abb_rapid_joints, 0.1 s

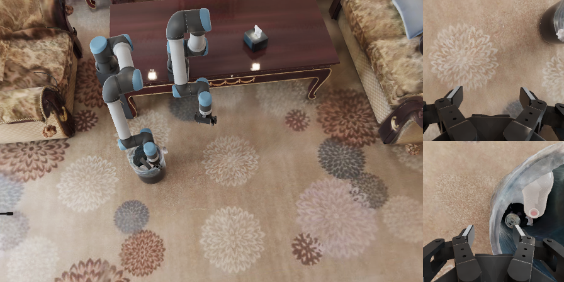R joints -162 -14 74 -150 -90 64, 630 99 282, -1 0 -100, -72 -69 0, 55. L joints -172 -65 126 -150 -90 21, 448 447 561, 0 -1 -100, -21 -98 1, 80. Camera 1570 486 2444, -47 0 -88, 0 100 0
T_ROB_R: MoveAbsJ [-161.9,-14.4,74.1,-149.5,-89.7,64.3], vmax, fine, tool0;
T_ROB_R: g_MoveTo 55.1;
T_ROB_L: MoveAbsJ [-172.1,-65.4,125.6,-150.3,-90.3,20.5], vmax, fine, tool0;
T_ROB_L: g_MoveTo 79.9;

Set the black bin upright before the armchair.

T_ROB_R: MoveAbsJ [-162.0,-11.5,72.2,-150.4,-89.7,64.2], vmax, fine, tool0;
T_ROB_R: g_MoveTo 55.2;
T_ROB_L: g_MoveTo 79.8;
